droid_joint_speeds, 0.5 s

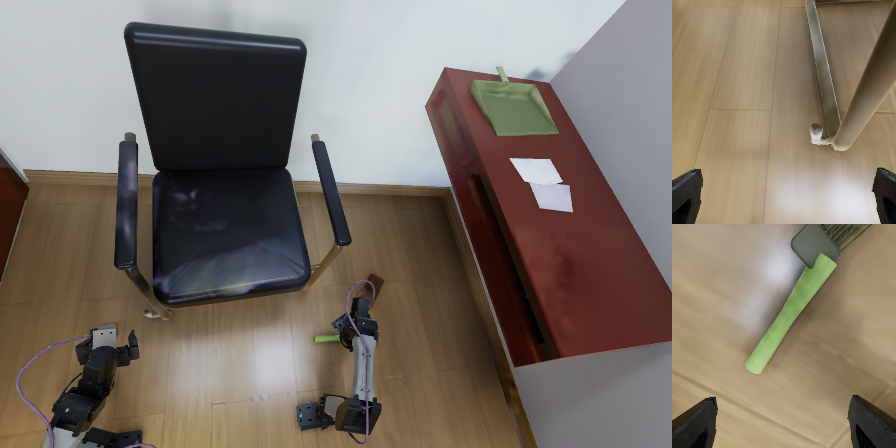R joints -16 78 70 -73 2 44, 242 -424 177, 13 -6 -99, -86 -50 -8, 68. L joints -22 52 59 -45 -20 -14, 277 301 291, 82 4 -58, 4 -100 -1, 90. Camera 6 -2 1460, 46 -30 -84, -15 -95 26

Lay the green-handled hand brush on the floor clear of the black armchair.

[-0.17, 0.47, -0.25, 0.49, -0.07, 0.62, 0.26, 0.00, 0.00, 0.00, 0.00, 0.00, 0.00, 0.00]
